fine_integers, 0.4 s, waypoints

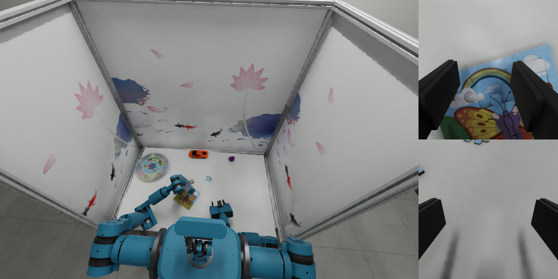R 374 -73 59, 76 19 -63, 25 -97 1, 72. L 480 139 44, 25 -25 -94, -72 -70 0, 44. Camera -83 -29 1294, 65 4 -76, 8 -100 1
37374,-7297,5939,-27228,-3455,-13050,7200,48011,13921,4377,27266,-11468,4977,4409

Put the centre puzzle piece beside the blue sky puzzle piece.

37371,-7306,5934,-27230,-3452,-13048,7200,45125,16035,3579,28798,-8486,5161,4380
